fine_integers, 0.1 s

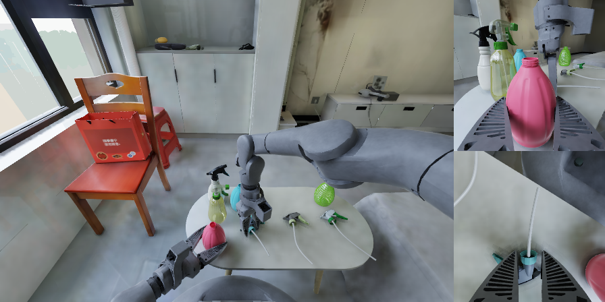R 469 -71 21, -11 -7 -99, -54 84 0, 46. L 421 76 53, 74 -62 -26, -64 -76 0, 93. Base. Camera 40 23 735, 81 1 -58, 0 -100 -1
46852,-7108,2130,8432,-28998,544,4592,42071,7627,5338,20765,-7611,15911,9348,0,0,0

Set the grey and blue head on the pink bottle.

46866,-7107,2146,8440,-28997,552,284,42069,7620,5339,20753,-7615,15902,5300,-1,0,1
